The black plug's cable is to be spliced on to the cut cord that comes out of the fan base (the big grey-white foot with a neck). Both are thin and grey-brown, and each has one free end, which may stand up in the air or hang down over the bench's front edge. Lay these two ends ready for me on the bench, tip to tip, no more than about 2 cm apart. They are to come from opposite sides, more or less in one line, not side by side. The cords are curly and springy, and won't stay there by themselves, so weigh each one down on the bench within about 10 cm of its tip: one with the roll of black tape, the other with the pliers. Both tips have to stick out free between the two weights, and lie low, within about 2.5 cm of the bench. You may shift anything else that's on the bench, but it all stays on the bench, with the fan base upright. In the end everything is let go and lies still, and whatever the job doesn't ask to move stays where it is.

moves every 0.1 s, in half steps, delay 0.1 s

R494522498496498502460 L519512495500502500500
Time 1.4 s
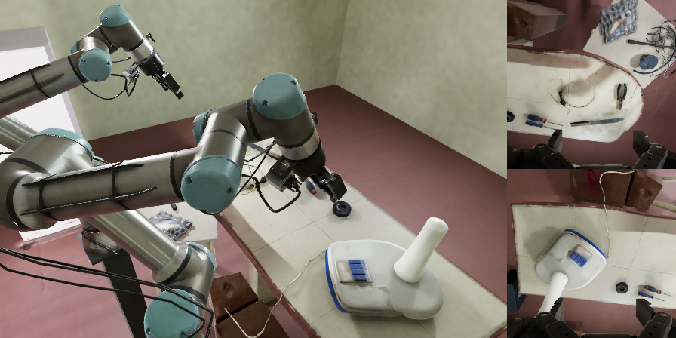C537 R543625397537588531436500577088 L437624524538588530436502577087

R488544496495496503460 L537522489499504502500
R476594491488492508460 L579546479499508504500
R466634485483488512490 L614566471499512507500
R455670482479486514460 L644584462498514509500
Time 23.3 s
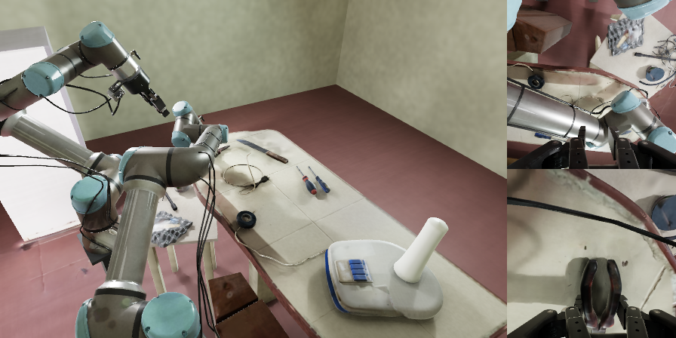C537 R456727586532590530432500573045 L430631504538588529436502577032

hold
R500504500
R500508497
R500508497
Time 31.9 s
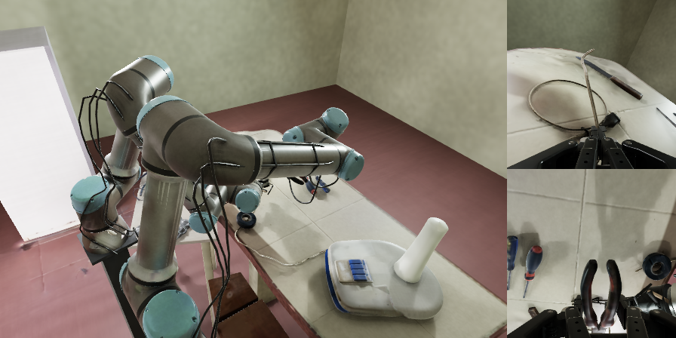C537 R539684489470588536423500437045 L505716516509548587596473505003

L505506504479570516497
L506506502478590518497
L506504502478604518497
L507502501483616515497
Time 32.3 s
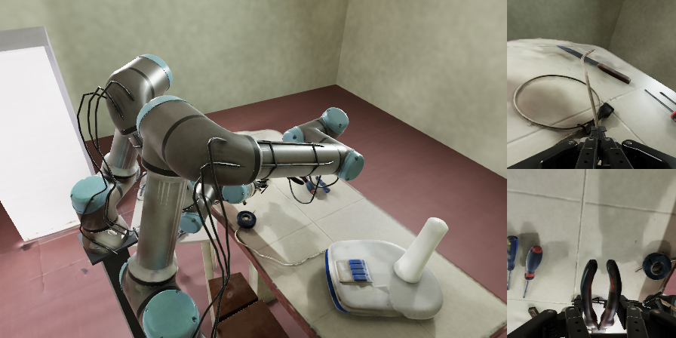C537 R539684489470588536423500437045 L506717516525556579596478485003

L508502499488624511497
L507498498493632505497
L508496496498636499497
L507494495502636507497
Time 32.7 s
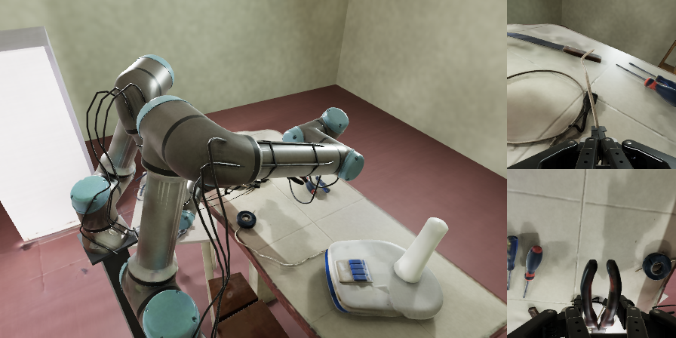C537 R539684489470588536423500437045 L507719517551565557583481448003

L504494495505634517497
L501494496508630522497
L501496496508624525497
L500496497508622522497
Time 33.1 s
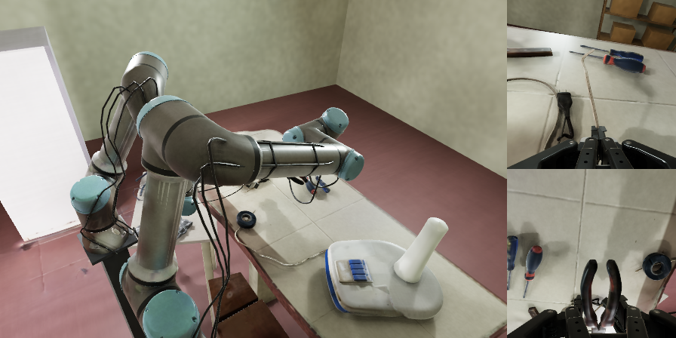C537 R539684489470588536423500437045 L508720516569569522544485411003

L498498499505620519497
L498498499503620513497
L500498500502620507497
L499498502505618504497
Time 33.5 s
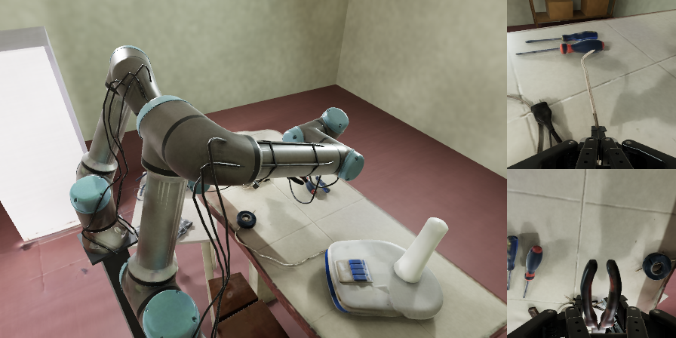C537 R539684489470588536423500437045 L508721515564576489496490401003

L499500502510616503497
L497502503516616505497
L497504503523616506497
L495504503523616506497
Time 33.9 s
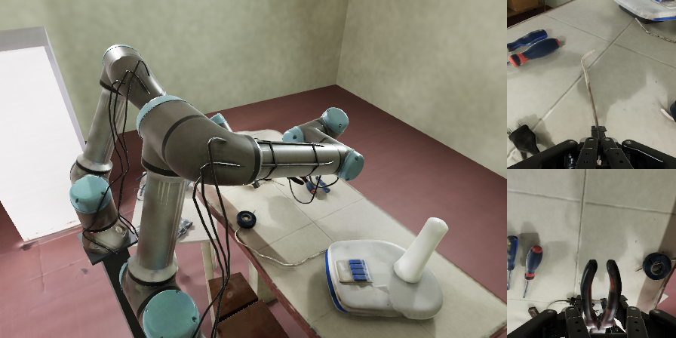C537 R539684489470588536423500437045 L508721515550579464449493414003

L495504503523618503497
L495504503519616502497
L495506503514614501497
L494506501507604501497
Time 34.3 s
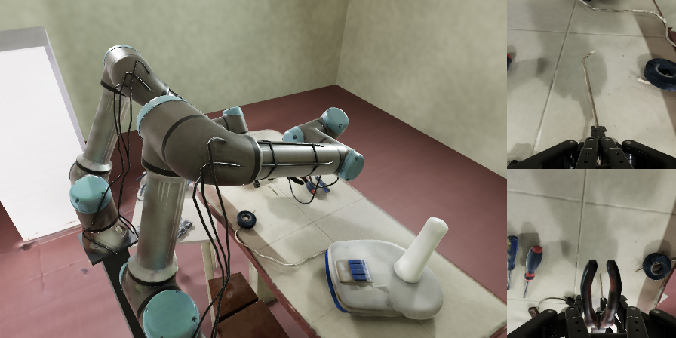C537 R539684489470588536423500437045 L508722516528584453415499448003

L494504501504592501497
L496504499500574500497
L497502500500556500497
L497502500498538499497
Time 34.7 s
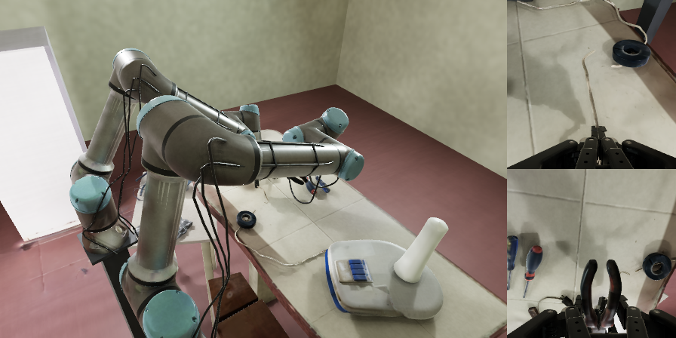C537 R539684489470588536423500437045 L508722516508585448401500485003

L499502502500522500497
L499502502500512500497
hold
hold
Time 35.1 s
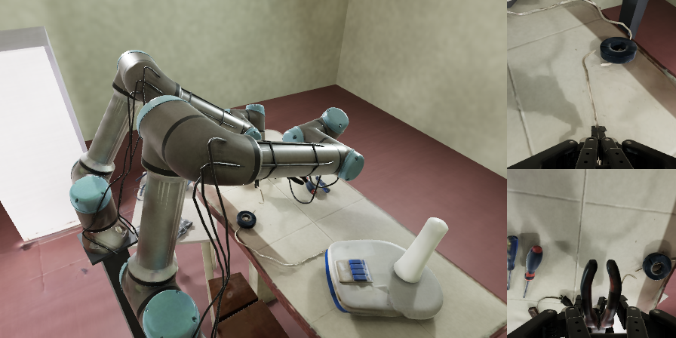C537 R539684489470588536423500437045 L508722516502585447400500497003

hold
hold
hold
hold
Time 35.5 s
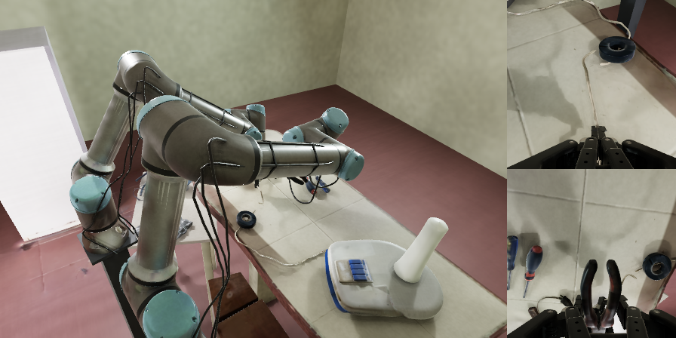C537 R539684489470588536423500437045 L507722516501585447400500498003

R489512504500488497490 L497514500
R477522507498476496490 L495526503
R451548517495450493490 L495526503
R428570522493426492490 L496522502
R411588528493406492490 L497512503
R398600531495394493490 L499506502
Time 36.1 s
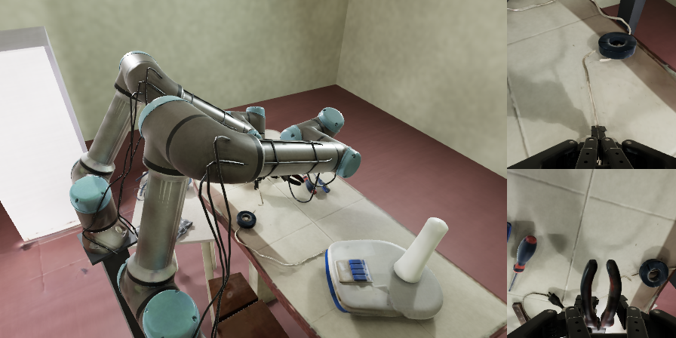C537 R534688491467590529435501424045 L507725516501585447400500498003

R401602530497392497490
R405600529499396502490
R423600522499416504490
R439600518499438504490
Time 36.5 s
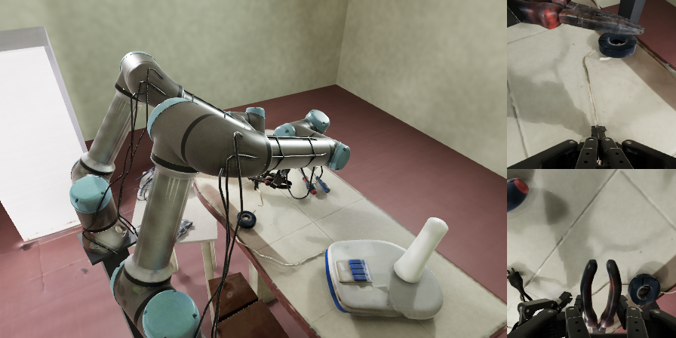C537 R522700495459591512473501404045 L507726517501585447400500498003

R460602511499462504490
R475606505499478504490
R487596503499488502490
R491586498
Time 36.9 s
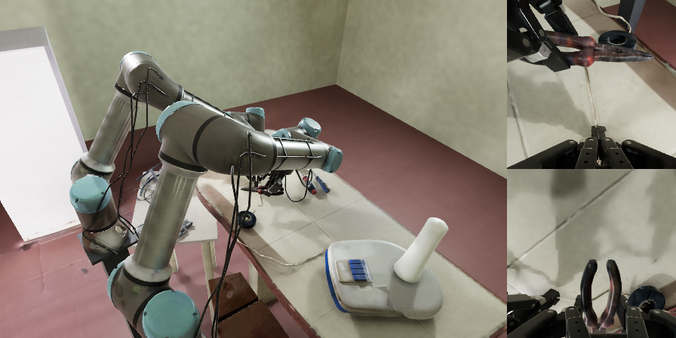C537 R517712497456590503493500400045 L507726517501585447400500498003

R494574498
R497566497
R497558497
R497552497
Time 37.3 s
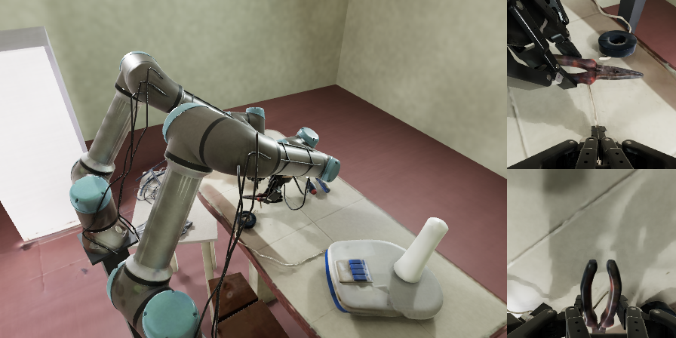C537 R516721497456590502495500400045 L507726517501585447400500498003

R497540497
R497528497
R497518497
R497512497
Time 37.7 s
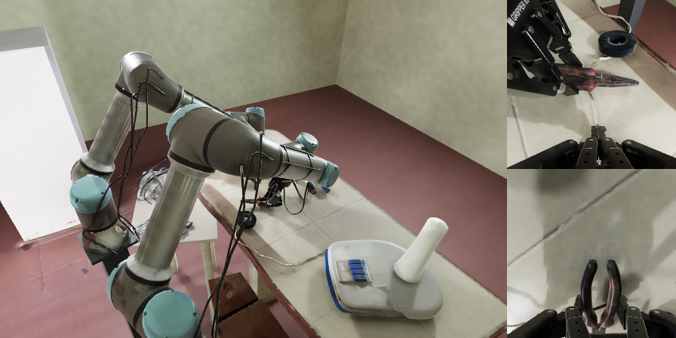C537 R516725497456590502495500400045 L507726517501585447400500498003

R497508497
R498504499
hold
hold
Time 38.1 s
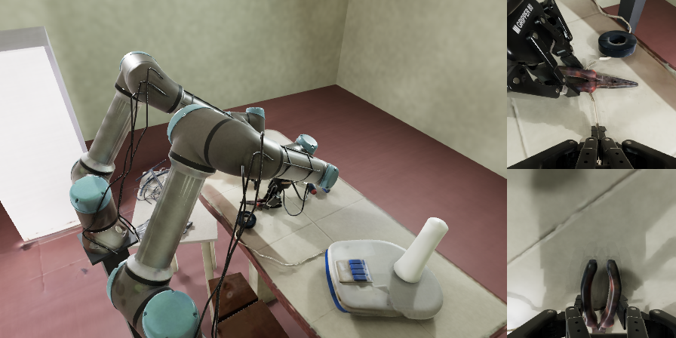C537 R516727496456590502495500400045 L507726517501585447400500498003

hold
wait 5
R502498501500500500517 L500500500500500500519
R500498500500500500517 L500500500500500500519
R500498500500500500517 L500500500500500500519
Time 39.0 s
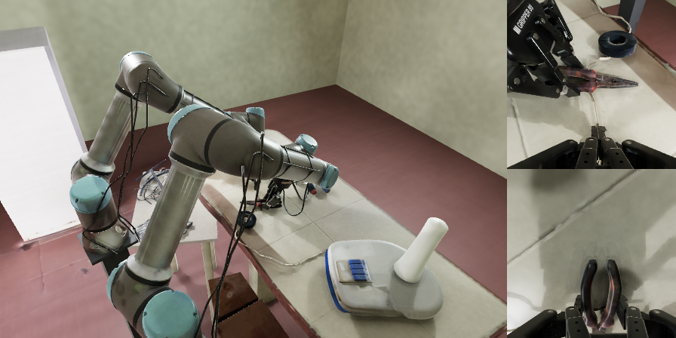C537 R516727496456590502495500400045 L507726517501585447400500498003

R500500500500500500517 L500500500500500500519
R500500500500500500515 L500500500500500500507
hold
hold
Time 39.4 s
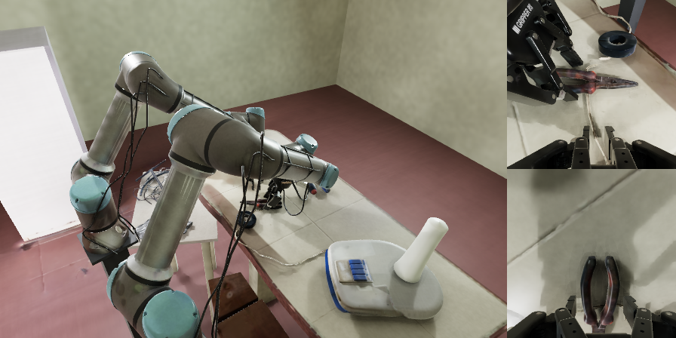C537 R516726496456590502495500400062 L507726517501585447400500498022

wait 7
R506480499 L500484510
R511458499 L498468522
R527414499 L491428539
R542376496 L484394554
R556350494 L473368558
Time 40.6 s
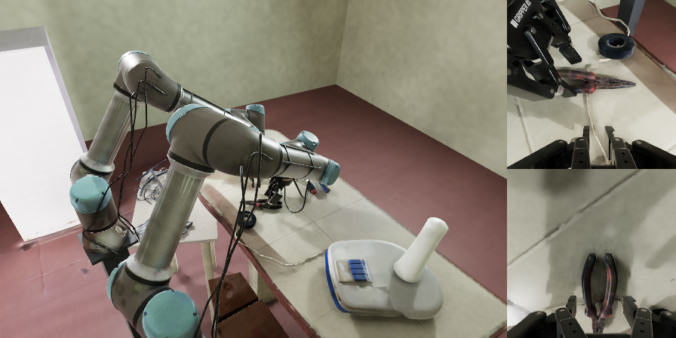C537 R517722496456590502496500400061 L507722519501585447400500498022

R566334492 L463352558
R564344490 L460360550
R562358491 L459370541
R549388491 L466398532
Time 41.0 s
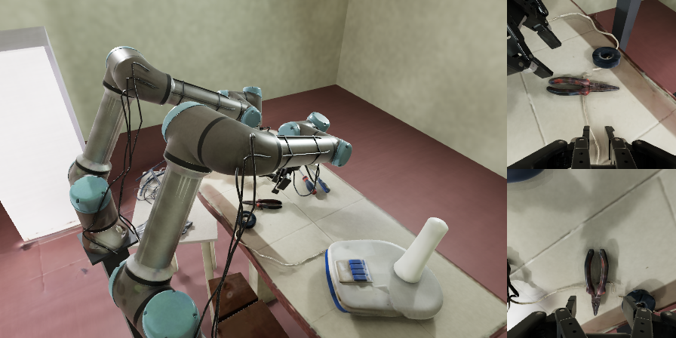C537 R524703496456590502496500400061 L503705525501585447400500498022

R539412493 L473420524
R525442495 L482448516
R515466497 L488468511
R510482498 L492484507
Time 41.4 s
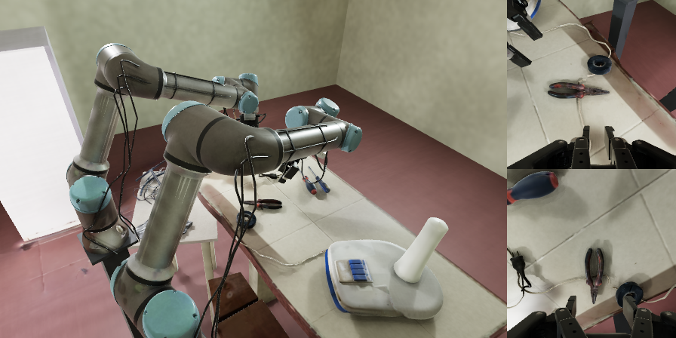C537 R529692495456590502496500400061 L500695529501585447400500498022

R506492499 L495492503
R504496498 L497498503
hold
hold
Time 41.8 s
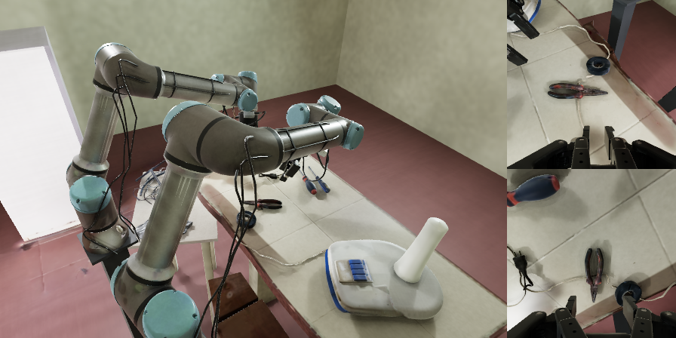C537 R530690495456590502496500400061 L499693529501585447400500498022

hold
hold
hold
hold
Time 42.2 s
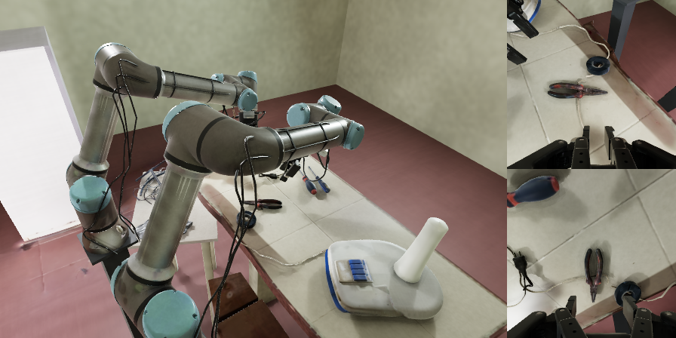C537 R530690495456590502496500400061 L499693529501585447400500498022

hold
hold
hold
hold
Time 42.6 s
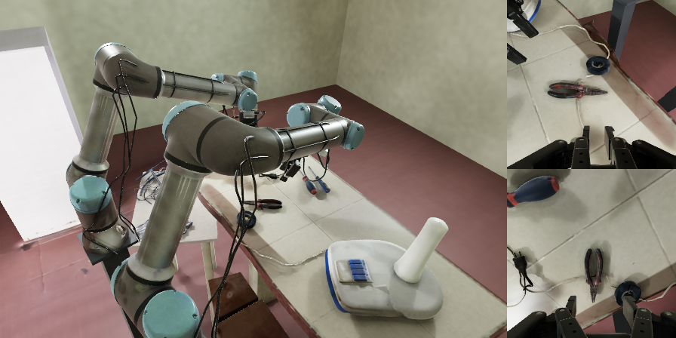C537 R530690495456590502496500400061 L499693529501585447400500498022

hold
hold
hold
hold
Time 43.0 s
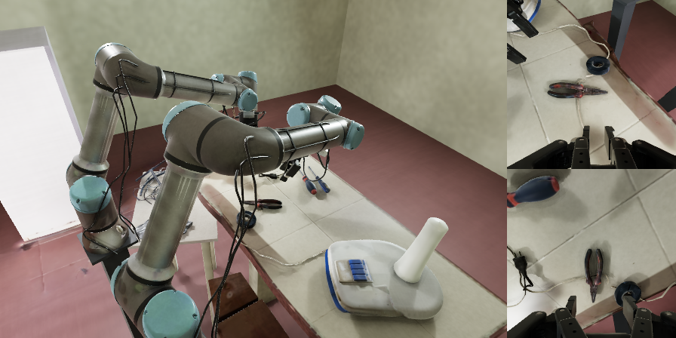C537 R530690495456590502496500400061 L499693529501585447400500498022

done
